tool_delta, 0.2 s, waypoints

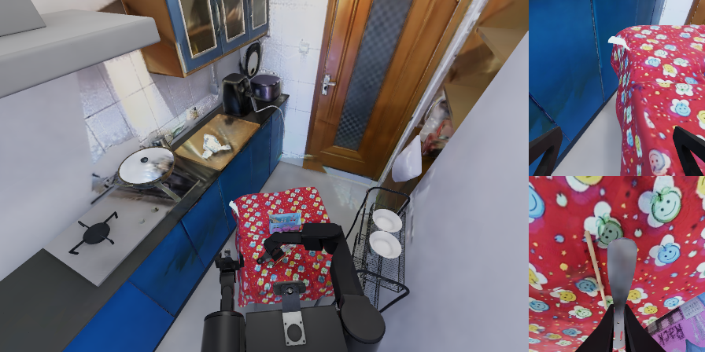R 52 1185 555, 18 96 21, -58 -7 81, 9. L -199 1156 541, -8 39 92, 100 0 9, 99. Camera 1253, -1 71 70, 100 1 0

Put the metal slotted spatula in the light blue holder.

R492497461495508507491 L503500500500500500500
